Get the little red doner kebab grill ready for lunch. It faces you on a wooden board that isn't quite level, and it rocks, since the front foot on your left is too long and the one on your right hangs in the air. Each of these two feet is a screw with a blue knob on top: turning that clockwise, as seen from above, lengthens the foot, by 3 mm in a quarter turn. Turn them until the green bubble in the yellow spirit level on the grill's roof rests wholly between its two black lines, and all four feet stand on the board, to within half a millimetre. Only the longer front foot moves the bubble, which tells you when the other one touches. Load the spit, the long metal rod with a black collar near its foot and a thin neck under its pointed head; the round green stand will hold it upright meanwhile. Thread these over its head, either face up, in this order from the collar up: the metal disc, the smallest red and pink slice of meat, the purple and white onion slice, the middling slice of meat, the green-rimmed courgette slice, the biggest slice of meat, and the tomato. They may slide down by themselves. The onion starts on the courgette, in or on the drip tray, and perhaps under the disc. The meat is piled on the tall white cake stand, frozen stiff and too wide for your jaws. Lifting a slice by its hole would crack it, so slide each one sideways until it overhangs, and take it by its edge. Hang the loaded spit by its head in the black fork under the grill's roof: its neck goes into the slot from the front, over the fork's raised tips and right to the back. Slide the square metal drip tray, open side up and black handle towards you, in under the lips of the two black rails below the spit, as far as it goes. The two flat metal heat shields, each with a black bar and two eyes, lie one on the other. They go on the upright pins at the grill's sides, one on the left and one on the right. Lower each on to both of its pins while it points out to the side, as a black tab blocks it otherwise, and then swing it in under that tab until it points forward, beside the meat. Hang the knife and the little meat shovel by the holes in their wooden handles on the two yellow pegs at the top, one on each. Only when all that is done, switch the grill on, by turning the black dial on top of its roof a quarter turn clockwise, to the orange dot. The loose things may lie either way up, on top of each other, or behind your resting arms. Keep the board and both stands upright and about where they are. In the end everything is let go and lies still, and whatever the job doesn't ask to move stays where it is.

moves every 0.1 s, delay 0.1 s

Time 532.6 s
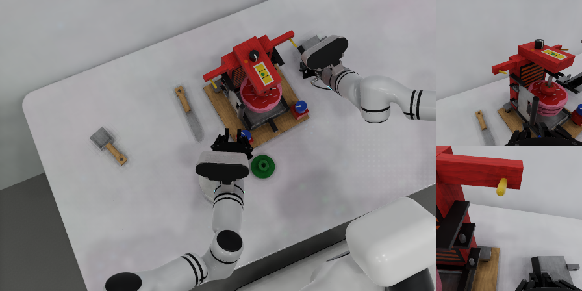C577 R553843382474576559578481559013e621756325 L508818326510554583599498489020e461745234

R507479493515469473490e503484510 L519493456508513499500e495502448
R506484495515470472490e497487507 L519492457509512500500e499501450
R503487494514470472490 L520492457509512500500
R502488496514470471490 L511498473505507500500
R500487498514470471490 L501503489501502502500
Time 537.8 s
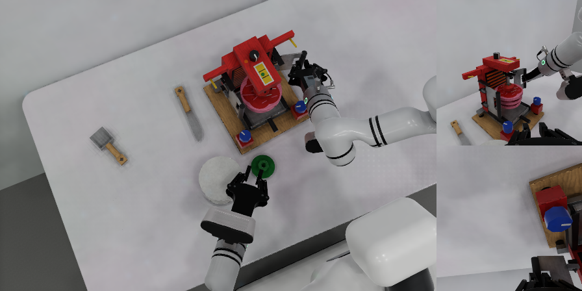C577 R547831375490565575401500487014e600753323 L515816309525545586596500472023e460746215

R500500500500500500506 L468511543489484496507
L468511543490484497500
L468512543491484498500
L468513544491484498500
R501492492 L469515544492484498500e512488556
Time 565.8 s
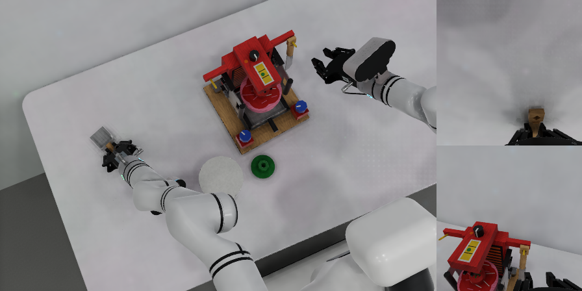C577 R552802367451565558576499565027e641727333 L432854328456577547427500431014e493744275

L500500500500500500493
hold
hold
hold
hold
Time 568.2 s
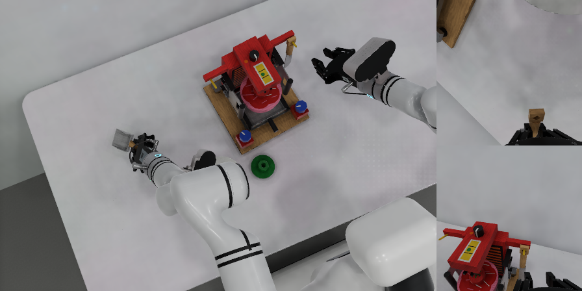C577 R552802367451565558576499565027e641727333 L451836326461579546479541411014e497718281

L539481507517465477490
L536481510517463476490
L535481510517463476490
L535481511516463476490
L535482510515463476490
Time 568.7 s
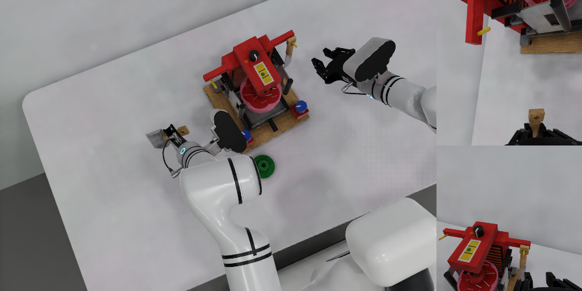C577 R552802367451565558576499565027e641727333 L474827331467582547562556446014e502706281

L534482513515462476490
L533483514514462476490
L532482518514462476490
L531482521514462476490e513489499
L529482523513462476490e514492500
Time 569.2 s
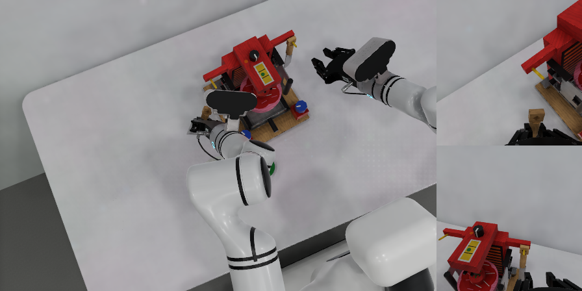C577 R552802367451565558576499565027e641727333 L491819338472584546596523516014e505700280

L531483525512462476490
L519490515507477486490
L505497504502494497490
L498501498
hold
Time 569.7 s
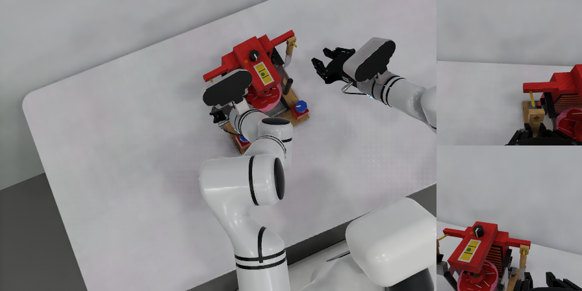C577 R552802367451565558576499565027e641727333 L500814345474585547588500548014e508698280

hold
hold
hold
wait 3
L500490500
L500480500
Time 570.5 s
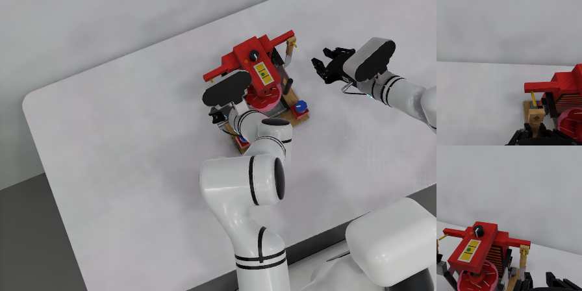C577 R552802367451565558576499565027e641727333 L499814344474585546588501548014e508698280

L500493503
L500513502
L500516499
L501507499
hold
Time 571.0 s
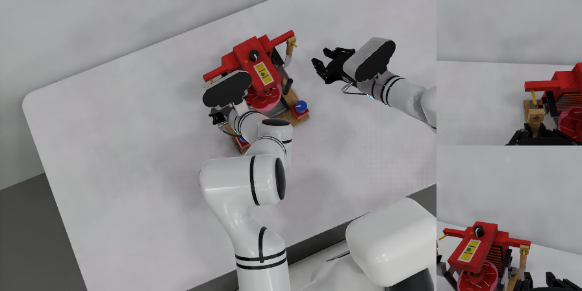C577 R552802367451565558576499565027e641727333 L499814344474585546588501548015e509698280

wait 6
L499500503
L498501505501499500490
L498502506
L498503505
L498502504500500498490
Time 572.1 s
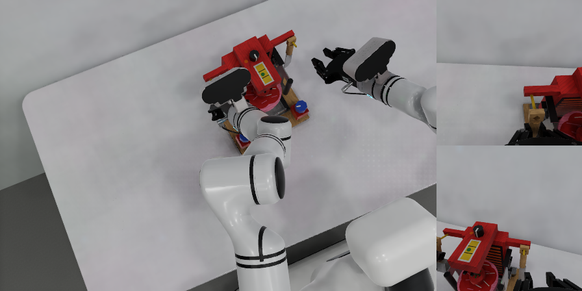C577 R552802367451565558576499565027e641727333 L498815347473584547588501548015e508700281

L499502503501501497490
L497501504
L496501504500499499490
L497502505500499500490
L498503505
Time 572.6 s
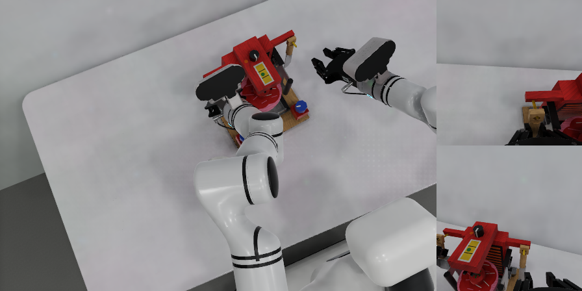C577 R552802367451565558576499565027e641727333 L497815349476584548588498548015e506701281

L498503504
L497502504
L497503504
L498503505
L499502503
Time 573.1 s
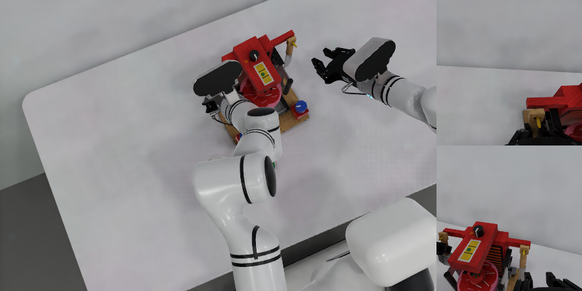C577 R552802367451565558576499565027e641727333 L496816352475584548588499548015e506703281

hold
hold
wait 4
R488493498501495495500 L500500501504499504490
R476485497501490490500 L499501503508499508490
R467477498502487490500 L500501501505504507514
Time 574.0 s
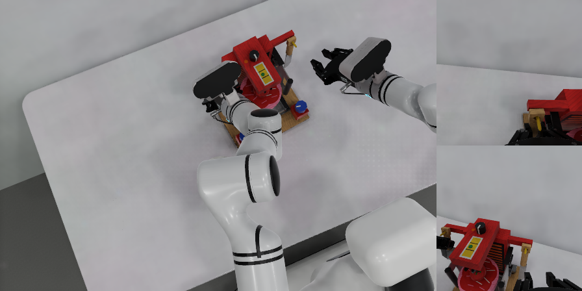C577 R549800366452569555571493571027e636721334 L495817353471580552586498551015e508704282

R468478498502487490500 L501500500501504501514
R463483497502483488507 L504496485500501499511
R456484496502480486507 L510493470
R449487496501478486500e456482495 L504494464502511502500
R465492495500487493500e475500498 L498493477504514502500
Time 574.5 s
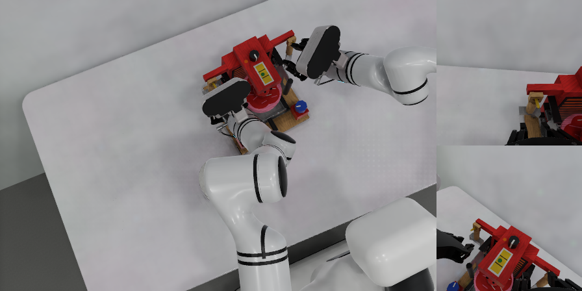C577 R530793366455579542538475589033e619706335 L498816343474578556590498544027e504703280

R466498492498487493500 L492495470506520501500
R480502496500489493500 L491494460511530502500
R485496497 L482496448514535503500
R499501498 L487496463511523501500e433522457
Re501506502 L494498475506512500500e462513471
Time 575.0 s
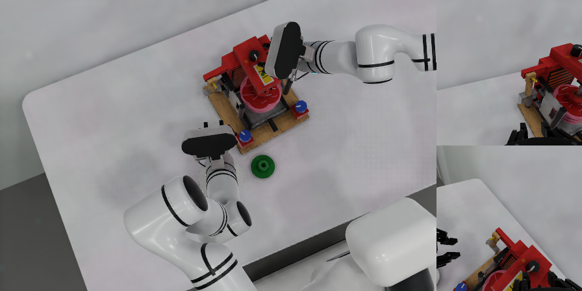C577 R522792364455582536527474593034e610705334 L494813329498567574600499504027e480707271

Re501506502 L497501489
hold
hold
hold
hold
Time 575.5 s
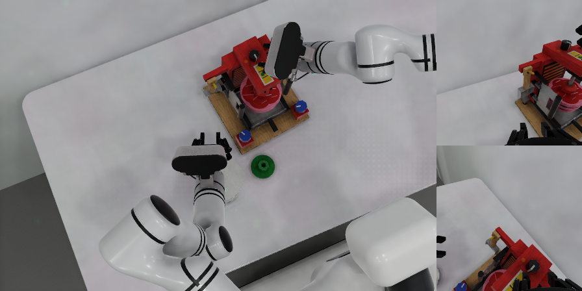C577 R522792364455582536527474593034e610706334 L493814326500567574600498502027e472709265

hold
hold
hold
hold
hold
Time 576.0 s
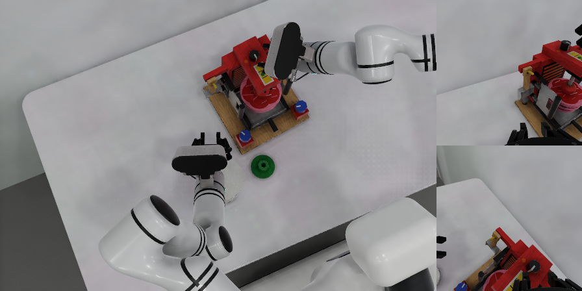C577 R522792364455582536527474593034e610707334 L493814326500567575600498502027e472709265

hold
hold
hold
hold
hold
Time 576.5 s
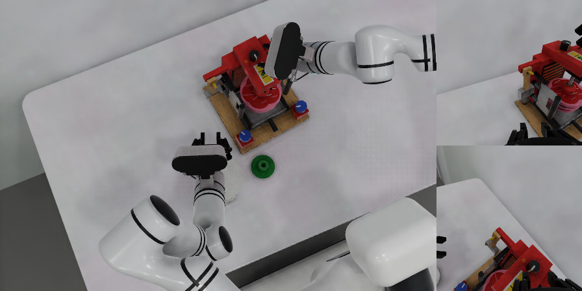C577 R522792364455582536527474593034e610707334 L493814326500567575600498502027e472709265

hold
hold
hold
hold
hold
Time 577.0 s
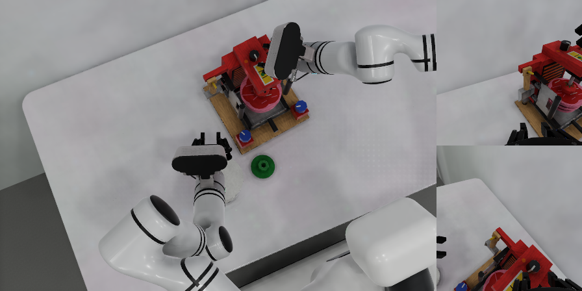C577 R522792364455582536527474593034e610707334 L493814326500567575600498502027e472709265

hold
hold
hold
hold
hold
hold
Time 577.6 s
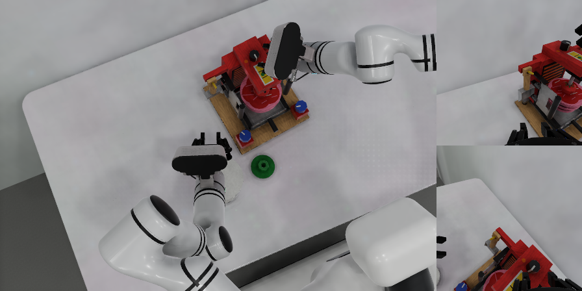C577 R522792364455582536527474593034e610707334 L493814326500567575600498502027e472709265

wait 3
R492504504
R483508507
R483511506
R488513503
R496508502500500500480
R500503501500500500480
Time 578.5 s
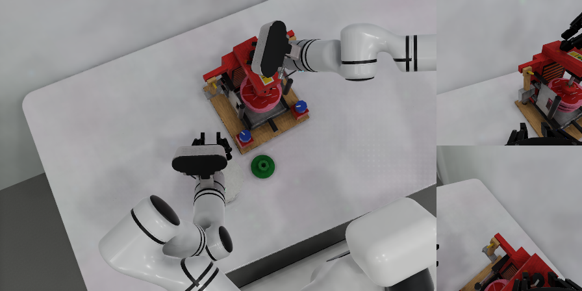C577 R516797366455582536527474593028e605711334 L493814326500567575600498502027e472709265

R500500501500500500487
R500500501500501500492
R500500501500501500492
R500500501500500500492
R500500501497513503490
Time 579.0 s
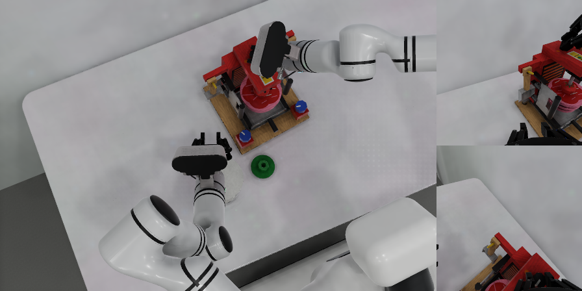C577 R516797366455582536527474593022e603712333 L493814326500567575600498502027e472709265

R501500501493526506490
R501500501494529506490e485508496
R501500501493530507490e483510495
R500501500493530508490
R500501500494530508490
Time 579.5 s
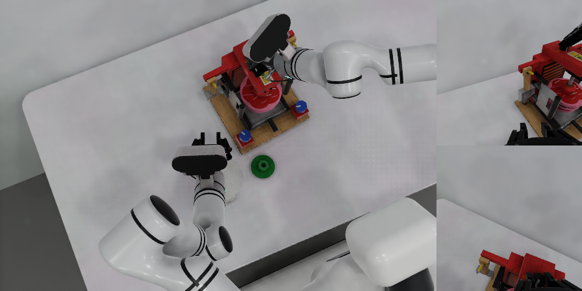C577 R516797367465582546574494567021e597714331 L493814326500567575600498502027e472709265

R500501500495530508504
R500500500495530509500
R500500499495530509500
R500500499496531509490
R500500499497531510490
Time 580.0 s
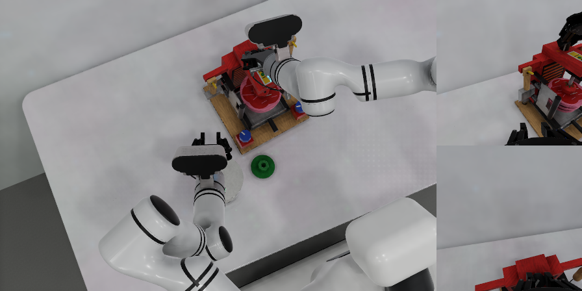C577 R517797367480582554598513517022e586716325 L493814326500567575600498502027e472709265

R499500499497530510490
R499500499497530510490
R499500499498531511490
R498500499500518506490
R497500499500504502490
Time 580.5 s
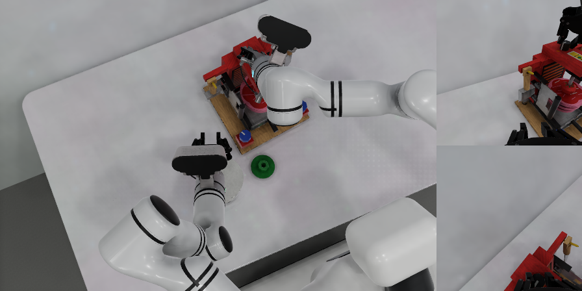C577 R517797367494582557591528470023e576719317 L493814326500567575600498502027e472709265

R497500499500500501514
R498501499500500501512
R498501499500500501509
hold
hold
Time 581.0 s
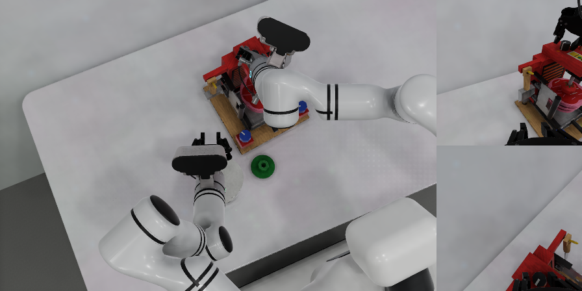C577 R517797367493582557591529469033e575719316 L493814326500567575600498502027e472709265

hold
R500492493
R501484487
R498481481
R496483479
R496490486
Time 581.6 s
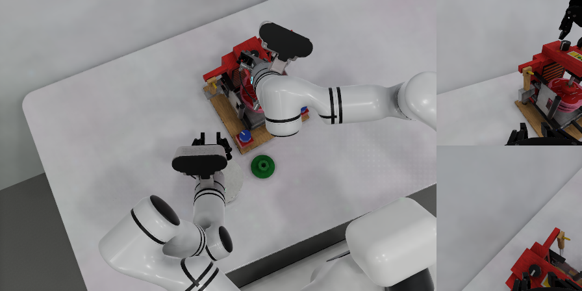C577 R516791360494582557590529468033e575716316 L493814326500567575600498502027e472709265

R498496495
hold
hold
hold
hold
